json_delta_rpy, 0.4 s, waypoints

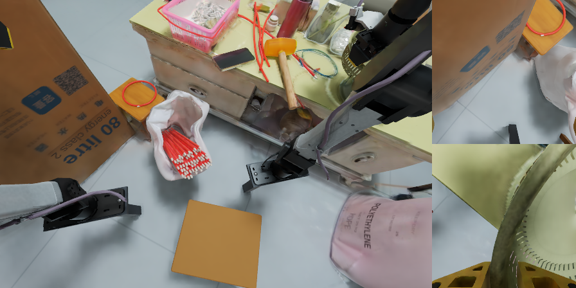R 225 -532 532, 7 -22 -97, 17 -96 23, 16. L 277 350 594, 46 2 -89, 2 -100 -1, 94. Camera -88 -4 839, 37 -17 -91, -21 -97 10

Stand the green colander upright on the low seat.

{"right": {"position": {"x": 20.0, "y": 159.4, "z": 6.3}, "rotation": {"roll": -1.0, "pitch": -3.3, "yaw": 7.9}, "grip": 0.00}}
